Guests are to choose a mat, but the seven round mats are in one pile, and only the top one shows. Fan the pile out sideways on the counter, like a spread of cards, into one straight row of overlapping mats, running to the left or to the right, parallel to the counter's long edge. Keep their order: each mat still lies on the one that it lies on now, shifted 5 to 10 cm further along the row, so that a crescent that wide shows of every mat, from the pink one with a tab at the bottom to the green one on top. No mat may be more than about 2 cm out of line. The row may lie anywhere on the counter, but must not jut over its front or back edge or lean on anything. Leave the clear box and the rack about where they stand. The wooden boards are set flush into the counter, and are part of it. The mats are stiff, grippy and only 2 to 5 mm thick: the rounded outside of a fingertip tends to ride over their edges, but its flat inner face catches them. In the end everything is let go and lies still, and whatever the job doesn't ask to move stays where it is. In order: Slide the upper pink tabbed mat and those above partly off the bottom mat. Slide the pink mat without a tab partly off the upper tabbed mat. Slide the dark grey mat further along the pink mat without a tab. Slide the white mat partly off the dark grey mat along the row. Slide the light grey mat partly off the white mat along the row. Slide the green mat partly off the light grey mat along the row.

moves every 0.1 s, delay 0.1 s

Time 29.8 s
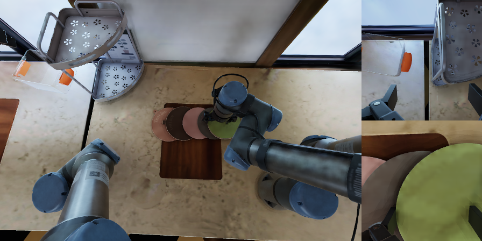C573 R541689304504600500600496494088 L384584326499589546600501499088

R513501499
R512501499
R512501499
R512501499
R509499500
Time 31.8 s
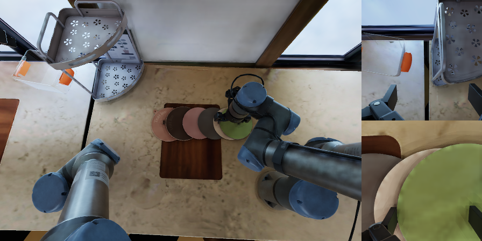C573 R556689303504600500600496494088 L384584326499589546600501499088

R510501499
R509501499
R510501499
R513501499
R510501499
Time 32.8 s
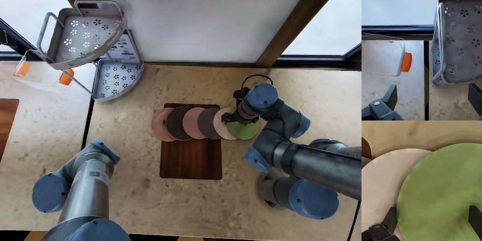C573 R564690303504600500600496494088 L384584326499589546600501499088

R502500500500500504500
R502500500500500504500
R504500500
R506500499
R508500499
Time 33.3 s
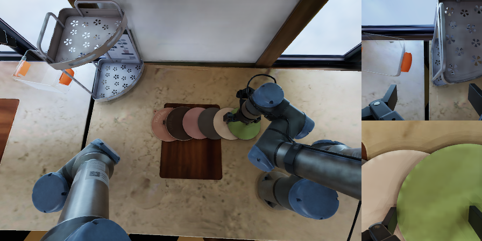C573 R566690303500600500600500494088 L384584326499589546600501499088

R510500499
R511501499
R512501499
R512501499
R513501499
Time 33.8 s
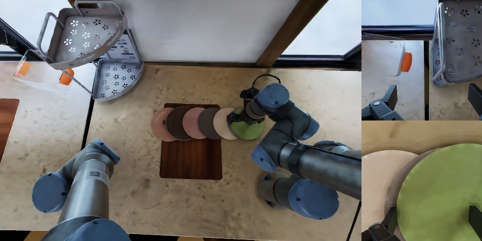C573 R570690303500600500600500494088 L384584326499589546600501499088

R509500499
R509500499
R510501499
R512501499
R508501499
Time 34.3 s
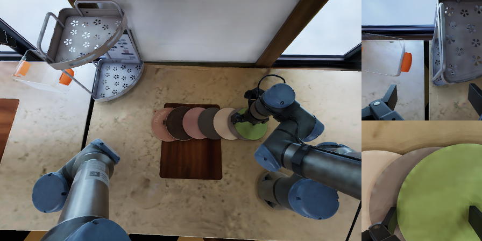C573 R574690302500600500600500494088 L384584326499589546600501499088

R509501498
R509501499
R513501499
R509500499
R509500498
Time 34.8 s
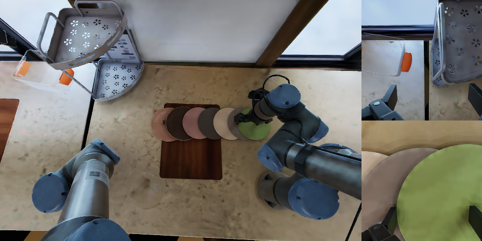C573 R578690302500600500600500494088 L384584326499589546600501499088

R509501498
R512501499
R509501500
R505496499
R501492499
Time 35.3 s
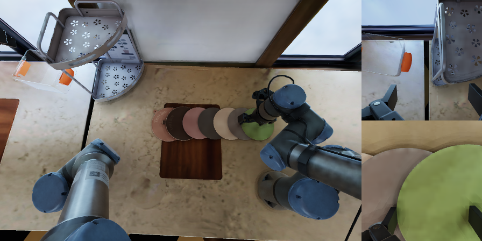C573 R582690302500600500600500494088 L384584326499589546600501499088

R500489500
R499489501
R499489500
R499488500
R499489500
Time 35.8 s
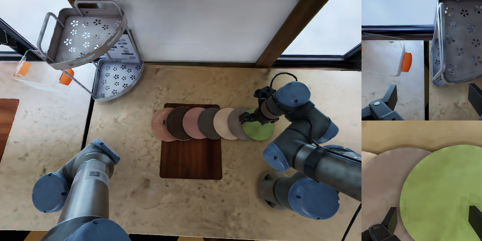C573 R582686302501600500600499494088 L384584326499589546600501499088

R499488501
R499490500
R499493500
R500498500
hold
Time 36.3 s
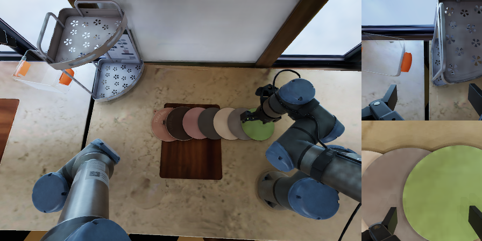C573 R582682302501600500600499494088 L384584326499589546600501499088

hold
R499491508502500500500
R500467527506499502500
R506430550512499504500
R519392565517498504500
R538361563521499503500
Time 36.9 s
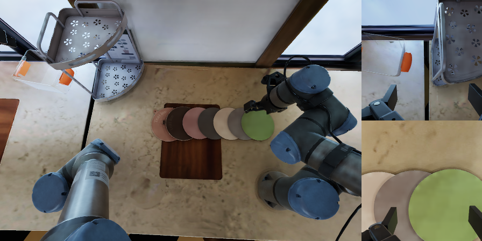C573 R583666313498600509600503495088 L384584326499589546600501499088

R531404537514499501500
R543395523515500500500
R555383507516500497500
R550394506515501498500
R547411490513501496500
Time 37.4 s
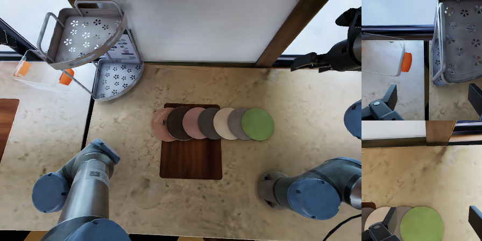C573 R603612328497593536600504497088 L384584326499589546600501499088

R543423482511501496500
R544419479511501496500
R520466488504500498500
R505492497
hold
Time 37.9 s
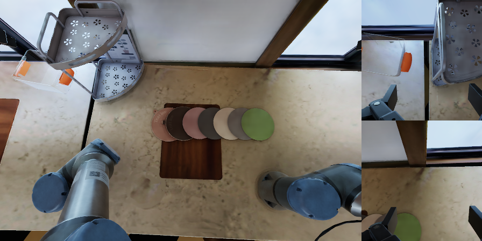C573 R618584322502588548600500496088 L384584326499589546600501499088

hold
hold
hold
hold
hold
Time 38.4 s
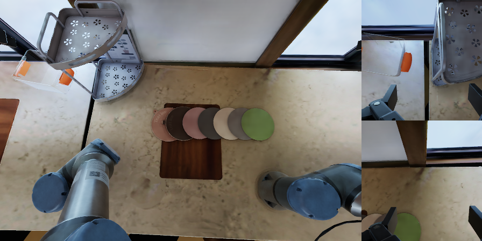C573 R618584322502588548600499497088 L384584326499589546600501499088

hold
hold
hold
hold
hold
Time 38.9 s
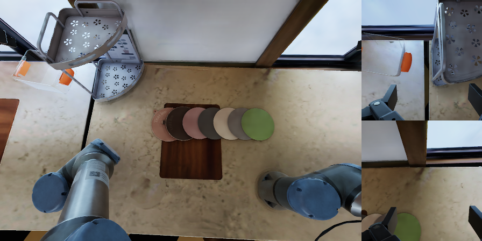C573 R618584322502588548600499497088 L384584326499589546600501499088

hold
hold
hold
hold
hold
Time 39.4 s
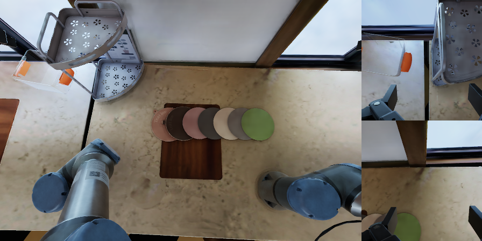C573 R618584322502588548600499497088 L384584326499589546600501499088

done
